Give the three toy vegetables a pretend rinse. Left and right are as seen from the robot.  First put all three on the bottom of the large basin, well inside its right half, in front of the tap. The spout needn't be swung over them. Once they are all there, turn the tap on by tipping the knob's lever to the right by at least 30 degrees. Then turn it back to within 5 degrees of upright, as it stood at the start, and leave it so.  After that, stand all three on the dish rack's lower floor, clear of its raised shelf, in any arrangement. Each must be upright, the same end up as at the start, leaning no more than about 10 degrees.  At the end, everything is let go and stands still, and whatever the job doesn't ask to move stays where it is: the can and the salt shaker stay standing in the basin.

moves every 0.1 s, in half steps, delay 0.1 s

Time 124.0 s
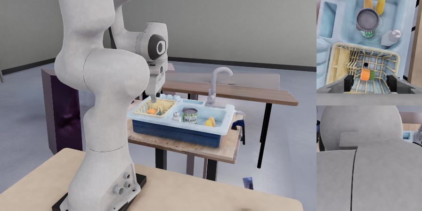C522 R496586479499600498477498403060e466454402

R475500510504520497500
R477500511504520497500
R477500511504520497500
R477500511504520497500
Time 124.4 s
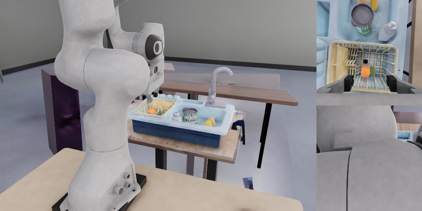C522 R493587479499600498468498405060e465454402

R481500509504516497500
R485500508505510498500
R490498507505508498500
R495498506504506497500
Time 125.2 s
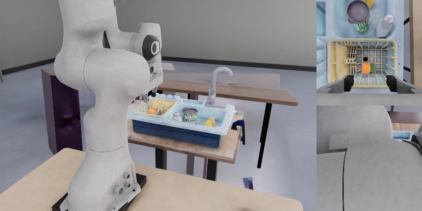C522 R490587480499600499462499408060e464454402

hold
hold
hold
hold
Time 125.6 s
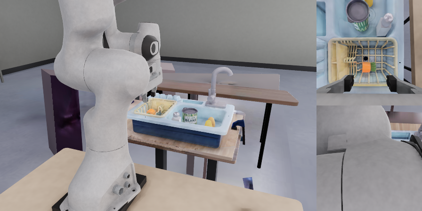C522 R490587480499600500461500408060e464454402

R500516500501502498500
R499530502
R497554501498504499500
R499572502
R500572504
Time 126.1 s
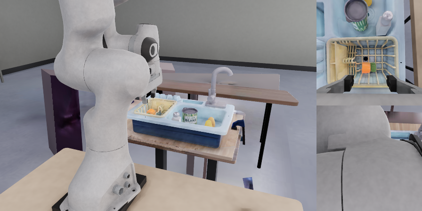C522 R489589480501600502459502409060e465455403

R503572508
R507566510
R508550511
R512542512
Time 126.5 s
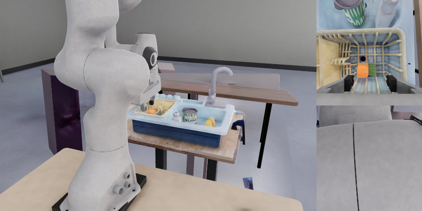C522 R488596479501600501459501409060e469456410

R514538513
R516530514
R516532514
R516534512
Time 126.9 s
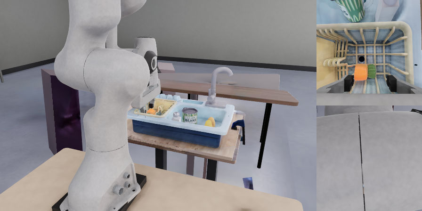C522 R487599479501600501459501409060e471457414

R516534514
R514538513
R514540513
R512538512
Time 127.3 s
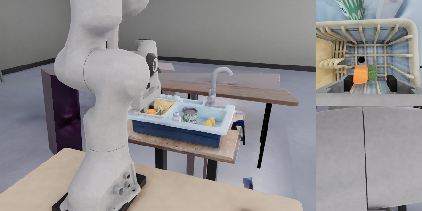C522 R488601479501600501459501409060e472458416

R512532512
R511526514
R511522514
R511520514
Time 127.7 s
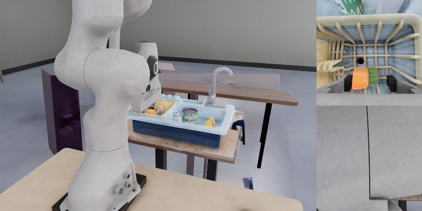C522 R488603479500600501458501409060e474459418

R509518513
R508518511
R505516509
R502510505
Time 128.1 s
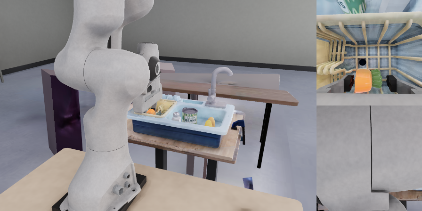C522 R489605480500600500459500409060e475460420

R499504502
hold
R500494500
R500494500
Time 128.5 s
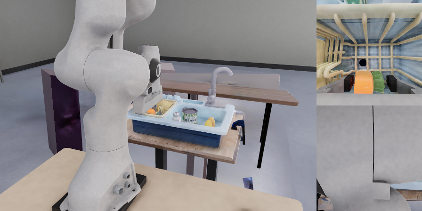C522 R489606481500600499459499409060e476461422

R500494500
R500494500
R500494500
R500494500
R500494500
R500494500
R500494500
R500494500
R500494500
R500494500
R501494498
R501496498
R500498496
R500500496
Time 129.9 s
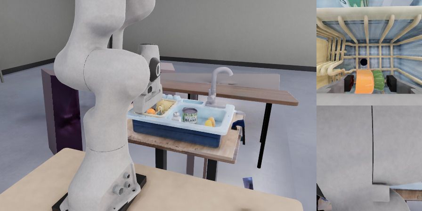C522 R489606481500600500459500409060e476461422

R501502494
R499502493
R499504493
R499504493500500500495
R500502496500500500495
R499502497500500500494
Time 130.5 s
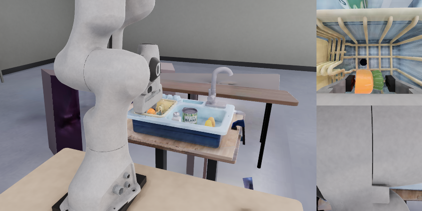C522 R489605481500600500459500409054e476460421

R500500500500500500494
R500500500500500500495
R500500500500500500494
R500500500500500500495
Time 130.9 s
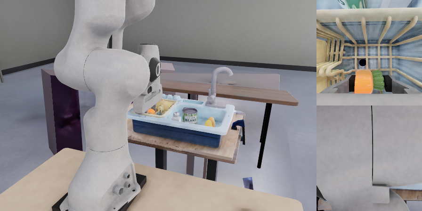C522 R489606481500600500459500409046e476460421

R500500500500500500494
R500500500500500500494
R500500500500500500495
R500500500500500500495
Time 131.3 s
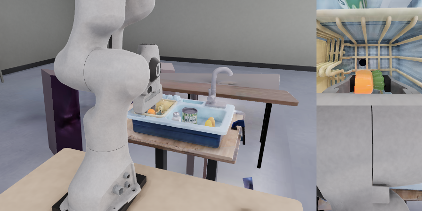C522 R489606481500600500459500409043e476460421

R505492498500500500507
R510482493
R519484487
R524486482
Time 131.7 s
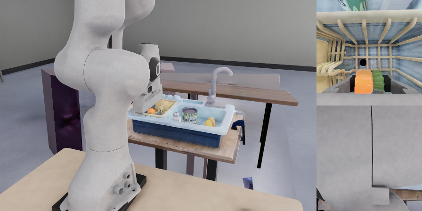C522 R490605481500600500459500409043e476460421

R525492479
R525496481
R518498484
R514506489
